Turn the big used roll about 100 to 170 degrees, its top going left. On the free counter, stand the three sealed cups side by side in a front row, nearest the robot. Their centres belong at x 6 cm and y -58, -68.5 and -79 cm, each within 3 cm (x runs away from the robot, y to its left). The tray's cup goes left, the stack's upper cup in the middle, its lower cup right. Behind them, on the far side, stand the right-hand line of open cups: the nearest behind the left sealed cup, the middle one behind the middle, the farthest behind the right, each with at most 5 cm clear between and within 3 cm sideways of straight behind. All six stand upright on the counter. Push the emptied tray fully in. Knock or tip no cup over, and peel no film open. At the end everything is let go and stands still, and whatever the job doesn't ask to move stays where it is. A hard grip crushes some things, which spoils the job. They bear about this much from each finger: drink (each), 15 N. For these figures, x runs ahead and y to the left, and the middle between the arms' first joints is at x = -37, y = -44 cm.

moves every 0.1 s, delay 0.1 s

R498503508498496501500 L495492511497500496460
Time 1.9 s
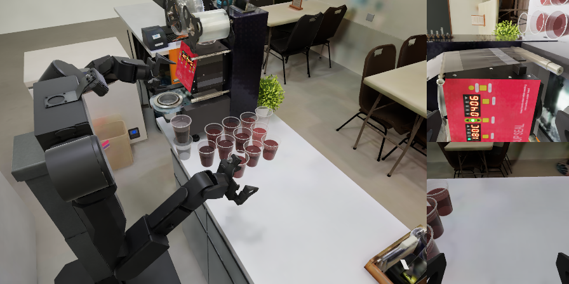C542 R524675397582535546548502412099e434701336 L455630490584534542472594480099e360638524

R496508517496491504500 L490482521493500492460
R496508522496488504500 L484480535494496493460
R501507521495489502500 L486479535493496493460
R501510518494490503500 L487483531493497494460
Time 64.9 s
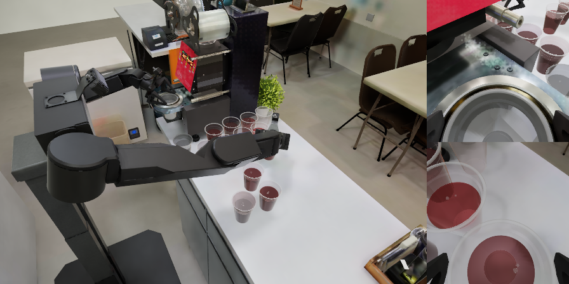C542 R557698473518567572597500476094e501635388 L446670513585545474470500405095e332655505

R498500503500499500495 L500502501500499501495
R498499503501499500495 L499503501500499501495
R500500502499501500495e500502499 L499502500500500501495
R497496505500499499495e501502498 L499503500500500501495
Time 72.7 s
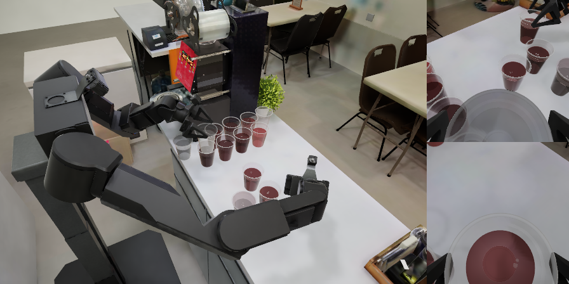C542 R573689398517568571597500476087e505638324 L495662442587545482479501402087e398681492

R494498477e490507478 L514512478
R487495480e487508473 L517519476
R484496472 L520524468
R492497476 L512518472499501503500
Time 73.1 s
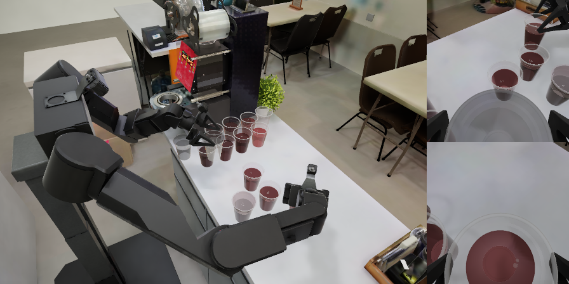C542 R569690390516568571597501477087e502640316 L501666434588545482480501402087e405684485

R490494481 L510520475
R481494486 L513525474
R474493482 L515531464499501503500
R483498484 L507526471499502504500
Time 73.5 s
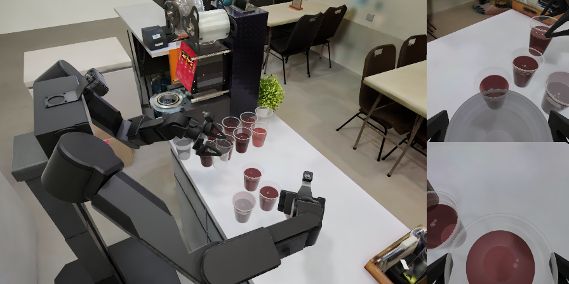C542 R563689384517568572597501476087e497640307 L506670426588544483480502402087e410686478

R488500492 L506528476499501504500
R488501499 L510529475
R485502498 L511535466499500503500
R489504493 L505527472499501503500
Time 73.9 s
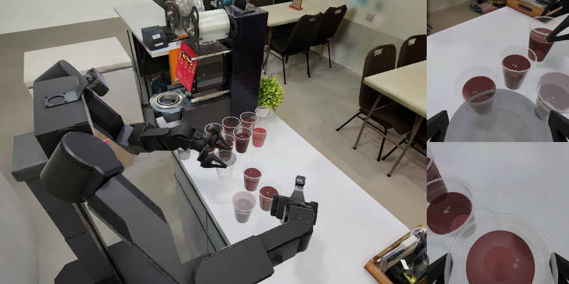C542 R558692383517567572597501476087e494641302 L510678419588543482480501402087e412688472

R497503494 L500529484500501504500
R501502496 L500530492
R502505496 L499534493500500503500
R502505496 L497532493500500504500
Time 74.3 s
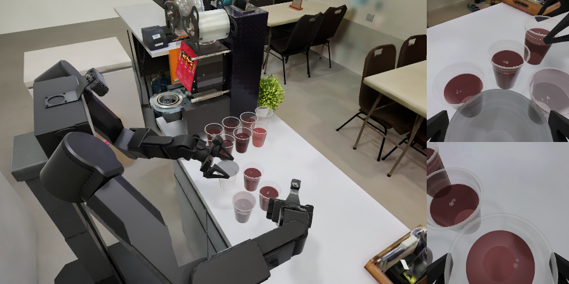C542 R557693382517567572597500477087e493642301 L512685416588543482480500402087e411690468

R501507496 L496526492501501504500
R501509496 L497521492
R501509497 L497520493
R501509499 L496521493
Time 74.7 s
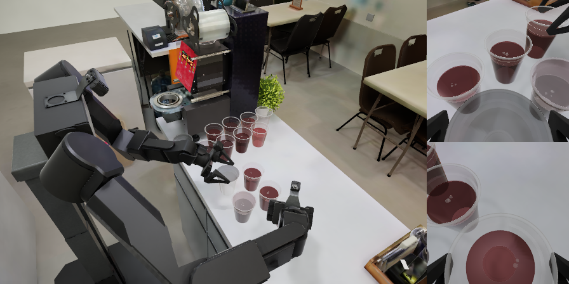C542 R557695381518567572597499476087e493642301 L512689416588544482480501402087e410691467

R500510500 L495520492
R499510502 L495519492
R498511501 L496519492
R499508501 L496516492
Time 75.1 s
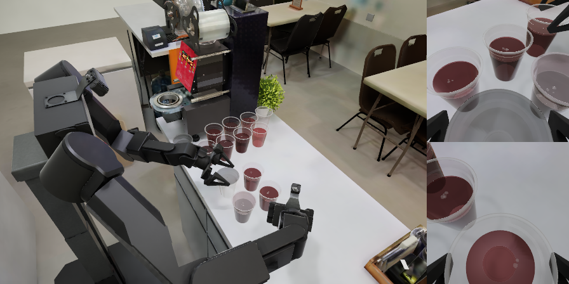C542 R558697381518567572597499476087e493643301 L512692415588544482480501402087e409691467

R499507501 L495514492
R499505501 L495512492
R499505501 L496511492
R498504501 L496511492
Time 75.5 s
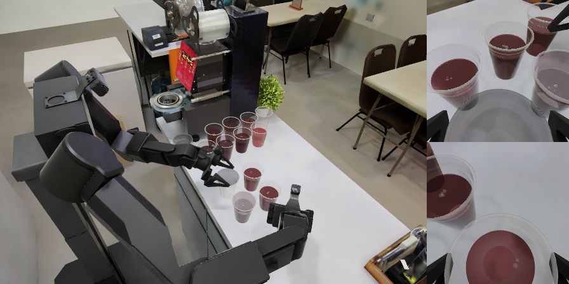C542 R558698381518567572597499476087e493643302 L512693415588544482480501402087e409691466

R499504501 L496511492
R499503501 L496509495
R499502501 L498504498
L499503498
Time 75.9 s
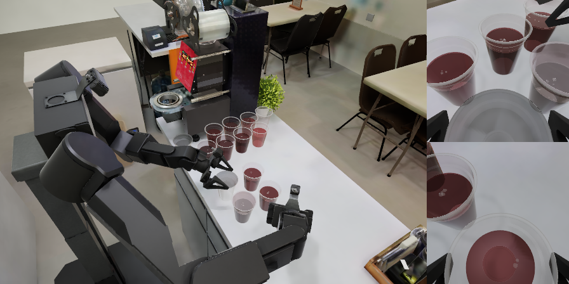C542 R557699381518567572597500476087e493643302 L511695414587546482479500402087e408692466

L499503498
L499503499
L499503500
L499503499
L499502499
L499503500
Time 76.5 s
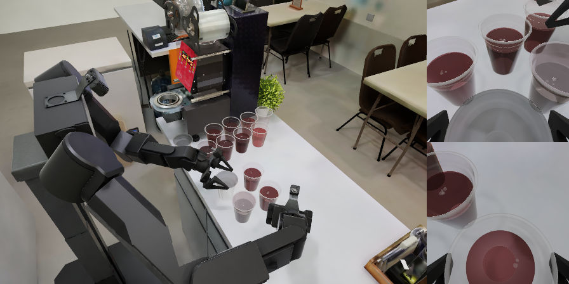C542 R557699381518568572597500476087e493644302 L511695414587546482479501402087e408692466

L499502500
L499502500
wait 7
R500500499501500500514 L500501499500500500514
R501499500500500500513 L500501499500500500513
R501484497499501500508 L499481501500500500508
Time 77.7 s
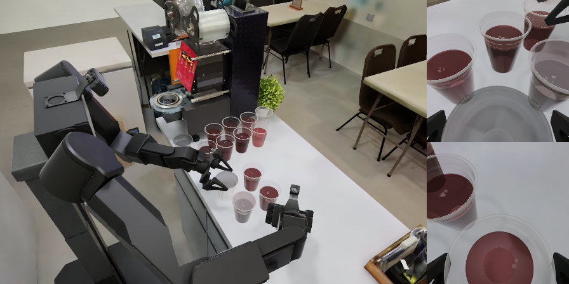C542 R557699381518567572597500476098e493643301 L510698413586548481479500402098e408692466

R499466497 L501458504
R487458508501495498500 L492442513499500492500
R479461516500492497500 L484438526498500489500
R474473527501490497500 L476456532499500490500
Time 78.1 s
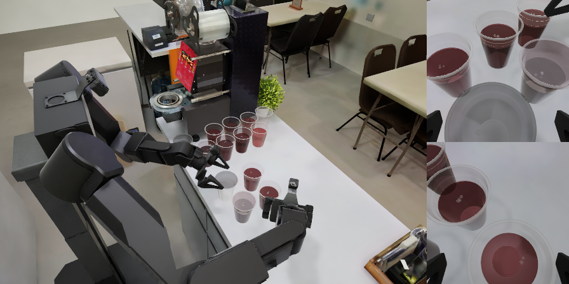C542 R552690383514569571598502480099e492641299 L505687415585548480477499403098e405692468

R472485530501489497500 L475474536500499492500
R473493527500491499500 L473484528499499495500
R480496521500493500500 L481485517499500495500
R476498526501491500500 L482482518498500494500
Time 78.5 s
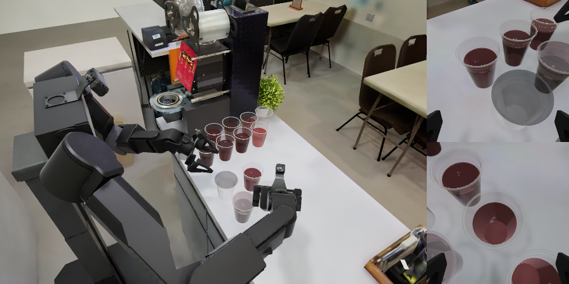C542 R544686392508569572599499490099e492641300 L496684427588544482479501402098e394691478

R474498528500491500500 L479482523498500494500
R469497533500490499500 L473484530500499495500
R476495526501492499500e503510511 L482486522500499496500
R476495525501492500500e503510512 L482482518499500494500
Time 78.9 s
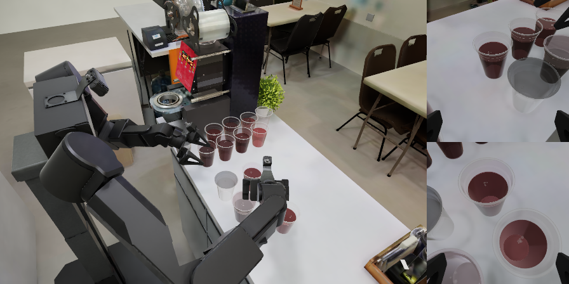C542 R534686401501570572600499500099e493644303 L487683436589542482480501402098e383689485

R476496526501492500500 L478482522499500494500
R468500530500490500500 L471483528500499495500
R476499524501492500500 L481485522500499495500
R475500523500491500500 L481481516500499494500
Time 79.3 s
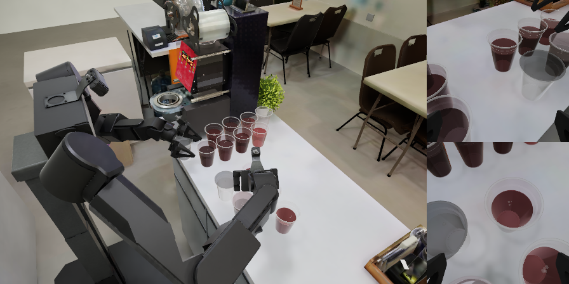C542 R526685409494569572600499509099e495647307 L478681444590539482480500402098e372685491

R474501523499492500500 L477480519500498494500
R468498531500490499500 L470480523499498494500
R476495525501491499500 L480484518500498495500
R478494523501492499500 L481481516501498495500
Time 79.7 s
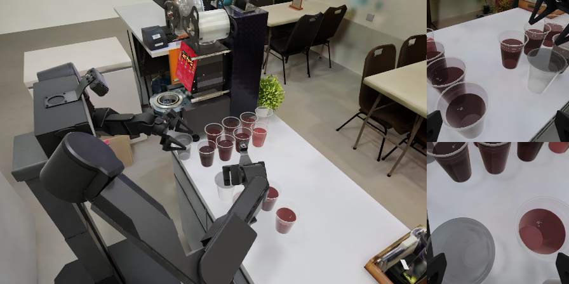C542 R517686417487570570598500519099e496650313 L469679452592536484483500401098e359680495

R478495524499492499500 L477476517500497493500
R469495531500489499500 L470477521500496493500
R476495525501492499500e504509520 L479483514500498495500
R477495522501492499500e503508519 L480481512501498495500
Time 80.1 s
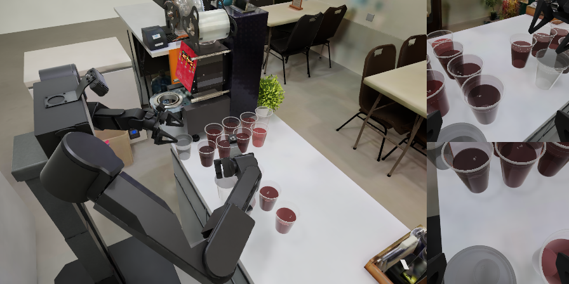C542 R508686425481572567596499529099e498652320 L460675458594531488487500401098e347673498

R476498523500492500500 L476477517500496493500
R470497529500490500500 L469478520501496494500
R477496523501492500500 L480482512501498495500
R478494522501492499500 L481481512501498494500
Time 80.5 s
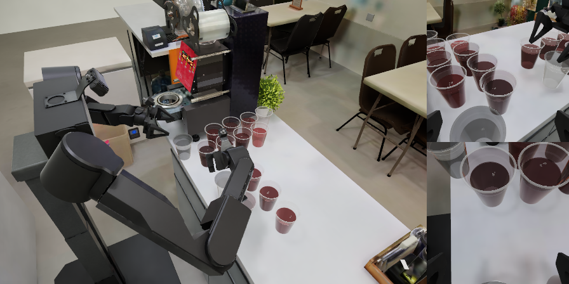C542 R500686434474572565593500537099e499655328 L451671465596527493492501400098e335663501

R477496523500492499500 L477478516500497493500
R469495530500490499500 L470482519501497496500
R477496522500492499500 L482482512502498496500e478472502
R480496520500493499500 L483485513502498495500e479474498
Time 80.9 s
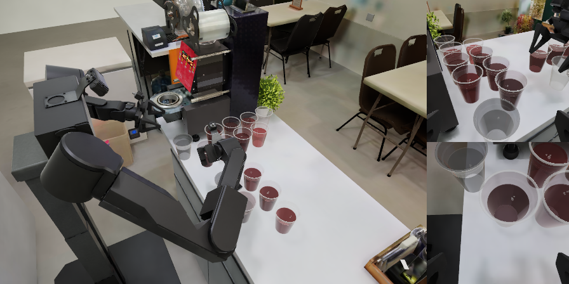C542 R491686442468572562589500546099e500657337 L441668472597523498498501400098e324650502

R479498522499492499500 L479483519500496492500
R471497530500490499500 L473492522500495496500
R480498522500493500500 L485491515502498497500
R485500518499494499500 L486494518502497497500
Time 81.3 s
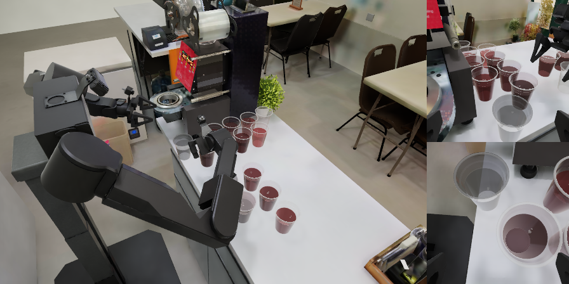C542 R480684451462572558583499556099e500658347 L432666479599516503504499400098e315637502

R486502520498494499500 L484495525501496495500
R479500525499493499500e498502533 L481503526502496498500e480481486
R480499522499494499500e497502529 L486500524503495497500e482493483
R487501516499496500500 L489497523502494496500
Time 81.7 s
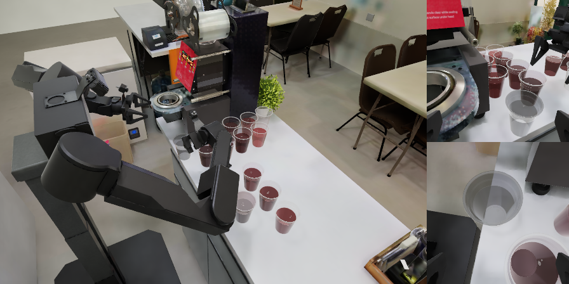C542 R473684458458573554578499562099e500658356 L426665487599511507507500400098e310629499

R493502512498497500500 L491499517501496497500
R494501511499497499500 L493497514501497497500
R495499510500497499500 L494497512500497498500
R495500508 L495497510501497498500
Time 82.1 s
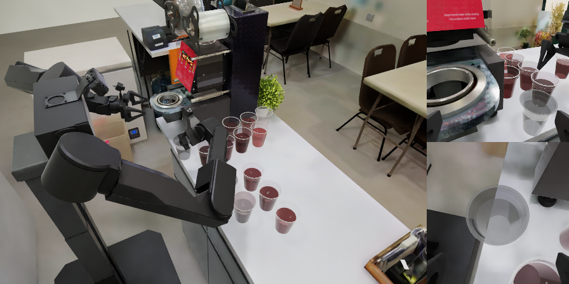C542 R470685461456573552576500565099e499659361 L422666491599510511511500401098e307627496

R497501508499498499500 L496496509501498497500e492504490
R496500508499497499500 L496496509501498497500e492505489
R496500508 L496496511501497497500
R497500507 L497496509
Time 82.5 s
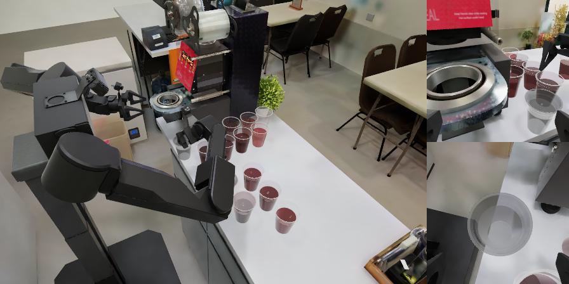C542 R468685463454573550574500567099e499658364 L420667494599508512512500401098e305627493

R498500504 L498496506
R500501503 L500496504
R501501502 L501495502
R501501502 L501494502
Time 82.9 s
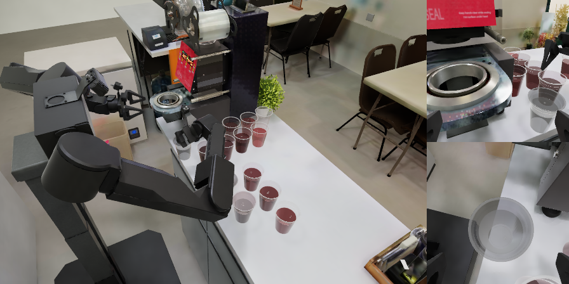C542 R467685464454573550574500568099e498658365 L420667495599508512512500401098e304626493

R501501502 L501495502
R501501502 L501495502
R501500502 L501495502
R501499502 L502496501
L501497500
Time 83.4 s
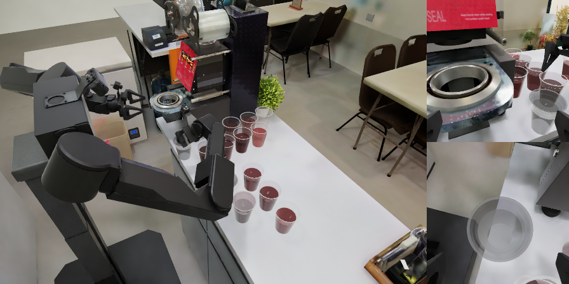C542 R467685464455574550574500568099e499658365 L420666495599507513513500401098e304626493

L501498499
L501498499
L501498499
L501498499
hold
R495509505 L501503502500500500460
R489519509 L501506505500500500460
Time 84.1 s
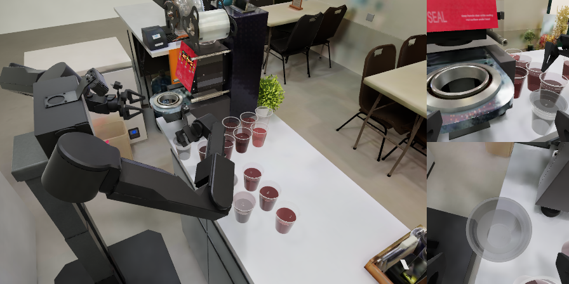C542 R468686465456575550574498567099e498658367 L420666495599506513513500401085e304627493

R484522509 L501511509501500500460
R484523506498499503500 L501516512501499501460
R488520503498499502500 L501518513500499502460
R492516502 L501517512500500501468
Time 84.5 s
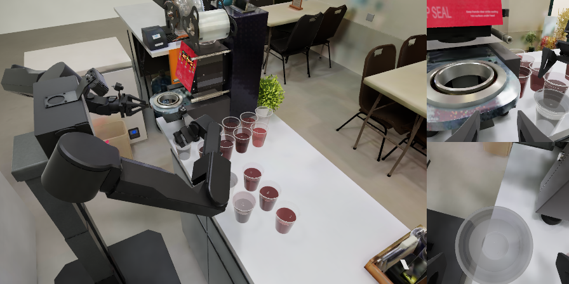C542 R464691470456575550573497568099e496660370 L420670498599505514514499401013e305629493

R493510499 L500512509501500501487
R492512499499500503500 L501510508
R491513500 L502509507
R491512499 L502508506
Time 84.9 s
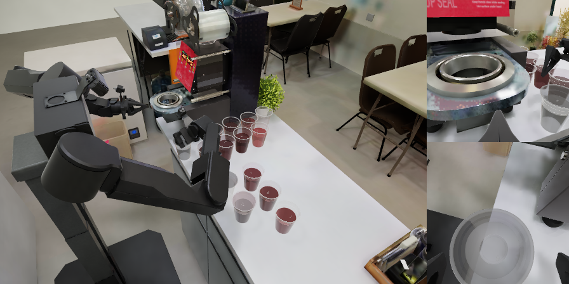C542 R463693471456575550573497568099e495661372 L420673501599505515515499401000e306630494

R491511499 L501505504
R492511500 L500503502
R492511500 L501502502
R491512500 L500503502
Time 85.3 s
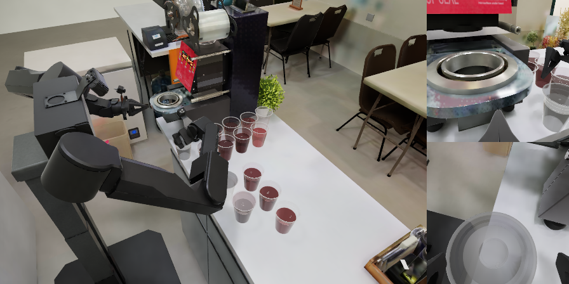C542 R462694472456574550573497568099e494661373 L420674501599506515515499401000e306631495

R491513500 L500502501
R491513499
R493512497498501502500
R495512495497501502500
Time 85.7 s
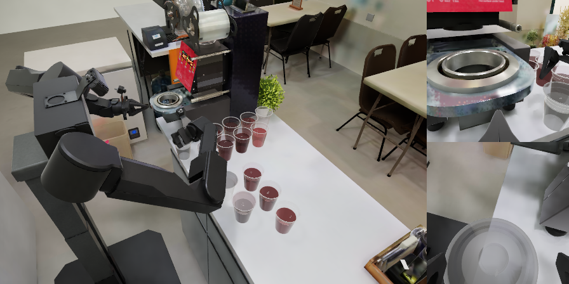C542 R461695473455574551573497569099e494662374 L420675502599506514514500401000e307631495

R495512495
R495512495
R495511495
R496511495
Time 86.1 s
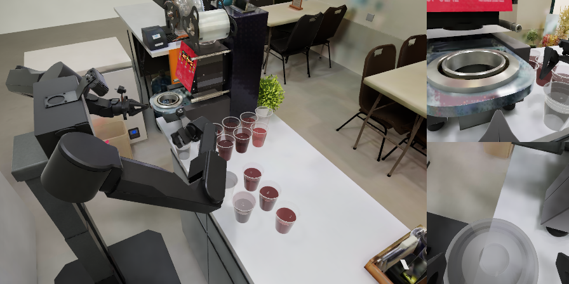C542 R461695473455574550573497569099e493662374 L420675502599506514514500401000e307631495

R496511495
R498510495
R499509495
R499509495
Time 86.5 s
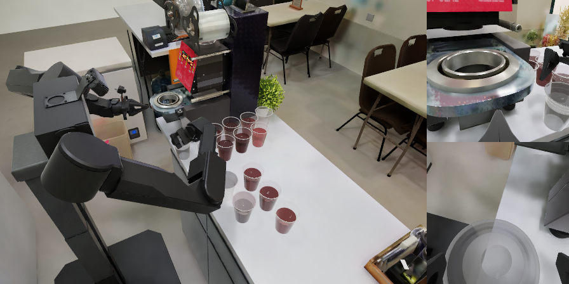C542 R460695473454573550573498569099e493663374 L420675502599506514514500401000e307630495

R499509496
R499509496
R499509496
R500509495
R499509495
R499509496
R499509496
R500504496
R501498497
R500493496
R500488496
R500489497
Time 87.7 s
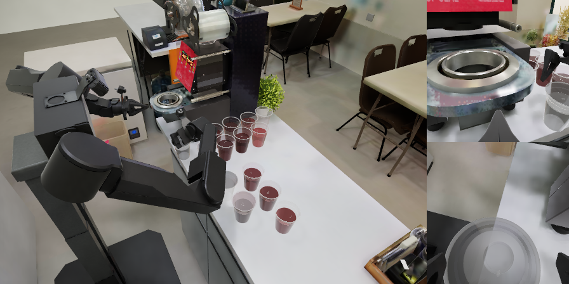C542 R460695472455575548574501567099e493663374 L420675502599506514514500401000e307630495

R500490498503499499500
R501492498
R502492498
R503493498
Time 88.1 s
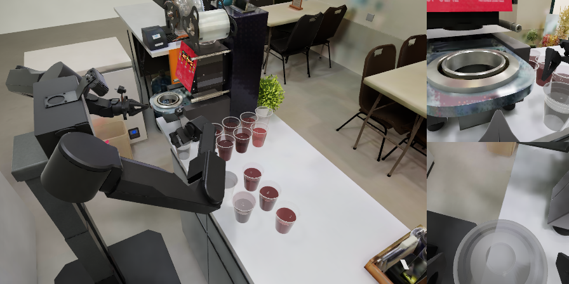C542 R459694472454575548573501568099e493663374 L420675502599506514514500401000e307630495

R503493498
R504495497
R503497498
R502499499
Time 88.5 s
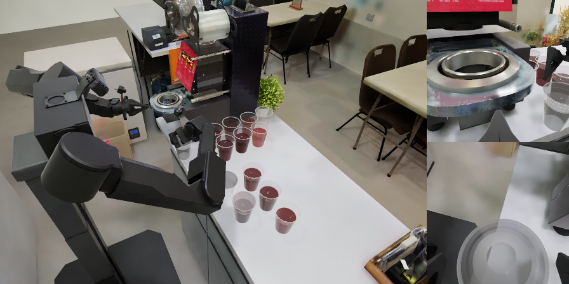C542 R459694471455575548573500568099e493663374 L420675502599506514514500401000e307630495

hold
hold
R500502500
R500506501
R500509501
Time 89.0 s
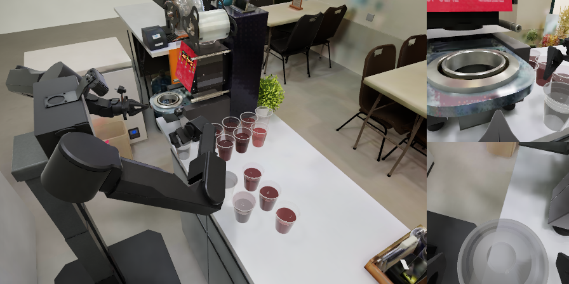C542 R459694472455574549573499568099e494662373 L420675502599506514514500401000e307630495

R500510502
R500510502
R500512502
R498513502
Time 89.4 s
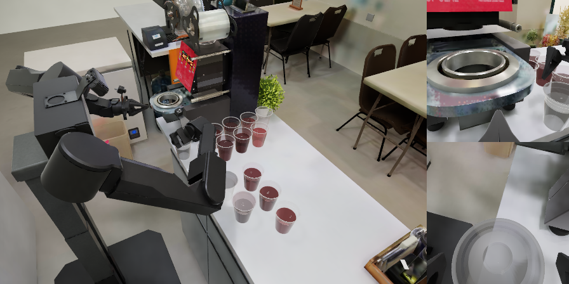C542 R460694472456574550573497568099e494663373 L420675502599506514514500401000e307630495

R497512501
R496511501
R496509501
R496508501
